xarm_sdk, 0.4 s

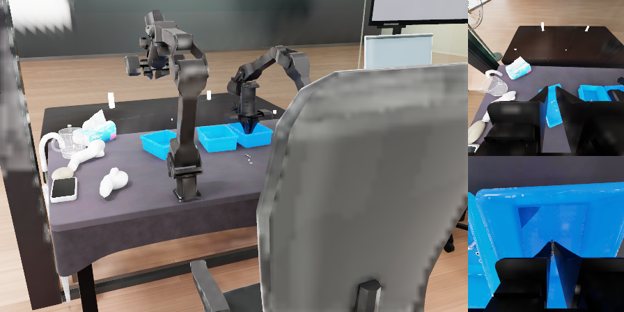R 395 -135 21, -1 0 -100, 2 -100 0, 3. L 354 231 278, 77 0 -64, -1 -100 -1, 12. Camera -1027 516 521, 86 -36 -35, -38 -92 0
right.set_servo_cartesian([395.2, -135.0, 20.9, -179.9, 0.6, 1.2])
right.set_gripper_position(25)
left.set_servo_cartesian([353.6, 230.5, 278.3, -179.5, -50.4, -0.9])
left.set_gripper_position(117)

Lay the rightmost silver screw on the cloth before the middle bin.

right.set_servo_cartesian([381.3, -134.3, 32.1, -179.7, -0.5, 1.4])
right.set_gripper_position(153)
left.set_gripper_position(120)
